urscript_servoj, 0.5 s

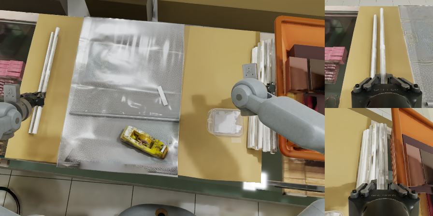R joints -142 -47 85 98 135 -31 68, 590 -342 97, 46 -43 -78, -1 -88 48, 22. L joints 104 34 -14 -101 -126 -3 -3, 510 488 40, 61 1 -79, 2 -100 0, 14. Camera 103 -9 1155, 33 3 -94, 10 -100 0
servoj([-2.4825, -0.8278, 1.4891, 1.7088, 2.3583, -0.5368, 1.1955]) # right
rq_move(199) # right
servoj([1.8186, 0.5985, -0.2359, -1.7679, -2.1926, -0.0556, -0.0454]) # left
rq_move(220) # left

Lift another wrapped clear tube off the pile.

servoj([-2.4704, -0.8270, 1.4397, 1.7145, 2.3450, -0.5010, 1.1606]) # right
servoj([1.8353, 0.5930, -0.2476, -1.7626, -2.1893, -0.0595, -0.0496]) # left
rq_move(255) # left
